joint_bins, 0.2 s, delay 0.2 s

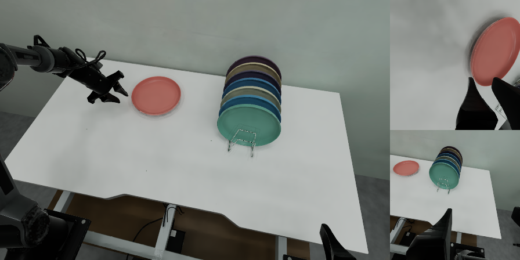R joints 0 0 -28 5 68 -12, 84 -280 321, 81 6 -59, 14 -99 9, 100. L joints 14 127 -78 -38 39 3, 446 305 91, 27 -36 -90, 55 -71 45, 32. Camera 22 -36 661, 50 9 -86, 17 -99 0

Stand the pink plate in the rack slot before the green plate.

128 128 128 128 128 128 255 126 136 125 124 124 131 78
